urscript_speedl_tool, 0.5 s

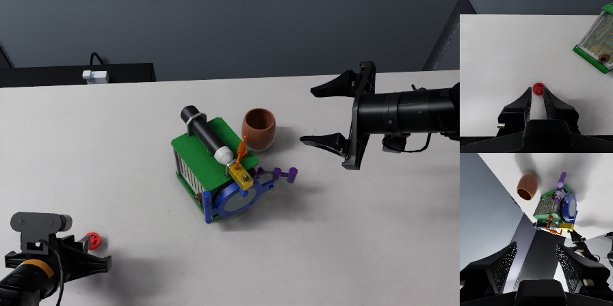R 135 473 414, -77 49 40, -24 35 -91, 76. L -267 660 283, 6 69 72, 100 -2 -6, 21. Camera 719, 0 81 59, 100 0 0

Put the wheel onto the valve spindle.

speedl(in_tool([0.000, 0.000, 0.000, 0.00, 0.00, 0.00]), a=5) # right
rq_move(61) # right
speedl(in_tool([-0.006, 0.007, 0.001, -0.05, 0.06, 0.07]), a=5) # left
rq_move(202) # left
